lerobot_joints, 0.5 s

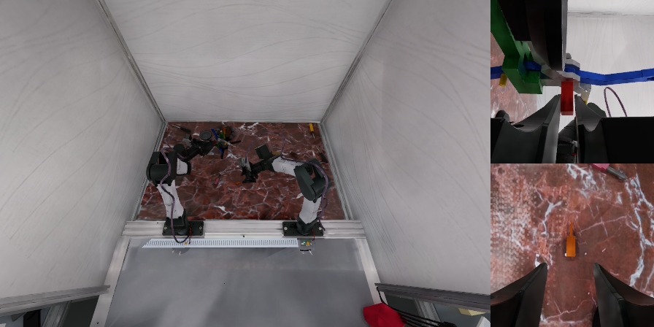R joints 32 105 59 -13 -53 -53, 265 3 62, -16 85 -51, 98 19 1, 45. L joints 2 117 44 76 48 -95, 438 182 149, 72 -70 3, 2 6 100, 11. Camera -178 4 964, 51 -1 -86, 0 -100 1
{"right_j1.pos": 31.8, "right_j2.pos": 105.0, "right_j3.pos": 58.9, "right_j4.pos": -12.5, "right_j5.pos": -53.1, "right_j6.pos": -52.6, "right_grip.pos": 51, "left_j1.pos": 2.4, "left_j2.pos": 117.3, "left_j3.pos": 43.9, "left_j4.pos": 75.7, "left_j5.pos": 47.6, "left_j6.pos": -95.1, "left_grip.pos": 13}

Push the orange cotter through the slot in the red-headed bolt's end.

{"right_j1.pos": 34.5, "right_j2.pos": 109.6, "right_j3.pos": 56.0, "right_j4.pos": -2.8, "right_j5.pos": -50.4, "right_j6.pos": -48.4, "right_grip.pos": 51, "left_j1.pos": 2.4, "left_j2.pos": 117.3, "left_j3.pos": 43.9, "left_j4.pos": 75.7, "left_j5.pos": 47.6, "left_j6.pos": -95.1, "left_grip.pos": 0}
